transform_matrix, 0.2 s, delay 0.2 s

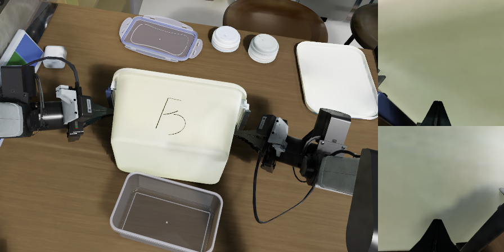R 438 -104 92, 31 93 -21, 90 -23 36, 0. L 438 175 99, 41 -89 -20, -87 -32 -38, 0. Camera 2 -3 719, 57 1 -82, 14 -99 8
right matrix: -0.291 0.904 0.313 0.438 0.300 -0.225 0.927 -0.104 0.909 0.364 -0.205 0.092; gripper: 0.000
left matrix: -0.274 -0.869 0.412 0.438 -0.332 -0.317 -0.888 0.175 0.902 -0.380 -0.202 0.099; gripper: 0.000

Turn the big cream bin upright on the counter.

right matrix: -0.629 0.743 0.227 0.435 0.235 -0.097 0.967 -0.061 0.741 0.662 -0.113 0.135
left matrix: -0.609 -0.726 0.320 0.435 -0.286 -0.176 -0.942 0.133 0.740 -0.665 -0.101 0.136
